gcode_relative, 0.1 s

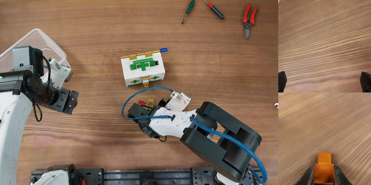R 261 -127 15, 59 -57 -58, -67 -74 5, 21. L 249 268 148, 16 -5 -99, -31 -95 0, 86. Camera 62 27 786, 31 0 -95, -2 -100 0

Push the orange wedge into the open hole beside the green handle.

T1 G91 G1 X2.9 Y1.4 Z8.9 A1.8 B0.9 C-0.6 S14.1
T2 G91 G1 X0.0 Y0.0 Z0.0 A0.0 B0.0 C0.0 S86.2
